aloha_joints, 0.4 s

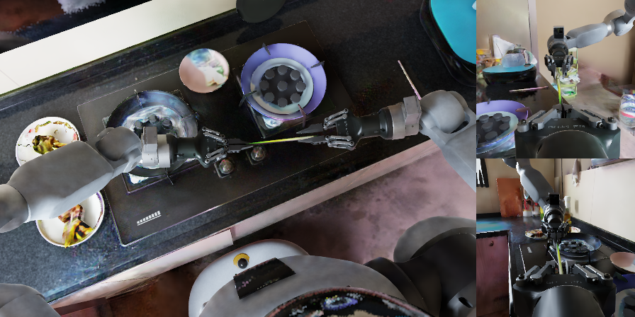R joints -103 31 47 105 44 10 -65, 316 -228 166, 32 92 -25, 94 -33 0, 18. L joints 164 58 -80 -84 -78 -36 44, 352 -111 145, -29 -94 -17, -96 30 0, 4. Camera 112 21 952, 26 -11 -96, -40 -92 0
[2.868, 1.016, -1.389, -1.462, -1.369, -0.635, 0.762, 0.04, -1.803, 0.547, 0.814, 1.829, 0.772, 0.169, -1.139, 0.17]

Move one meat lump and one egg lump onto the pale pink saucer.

[2.868, 1.016, -1.389, -1.463, -1.369, -0.635, 0.762, 0.00, -2.084, 0.749, 1.167, 1.785, 0.789, 0.187, -1.121, 0.18]
